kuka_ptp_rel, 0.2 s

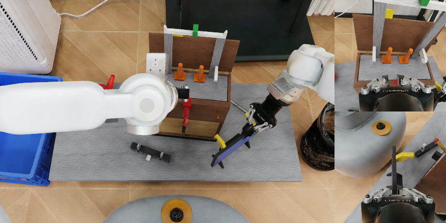R joints 34 44 -99 80 37 23 -67, 415 -211 351, -32 41 -86, 80 59 -2, 10. L joints -41 -54 75 -119 -151 3 -62, 489 -5 520, 55 -24 -80, -16 -97 17, 21. Camera 84 27 1233, 43 0 -90, 0 -100 0

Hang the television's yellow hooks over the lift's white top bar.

R: PTP_REL {A1 2.35, A2 -2.62, A3 1.50, A4 3.83, A5 2.25, A6 -5.40, A7 -1.52}
R: GRIP(0.0)
L: PTP_REL {A1 4.89, A2 5.13, A3 -3.09, A4 -2.64, A5 1.53, A6 2.39, A7 1.48}
L: GRIP(22.2)
